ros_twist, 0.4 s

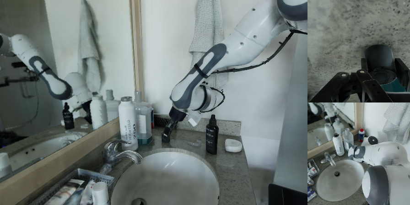R 636 -221 31, 41 5 -91, -12 99 0, 43. Camera 264 448 402, 54 -81 -25, -84 -55 -3

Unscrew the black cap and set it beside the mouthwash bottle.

twist: {linear: {x: 0.002, y: -0.001, z: 0.000}, angular: {x: 0.00, y: 0.00, z: 0.01}}
gripper: {position: 0.032}
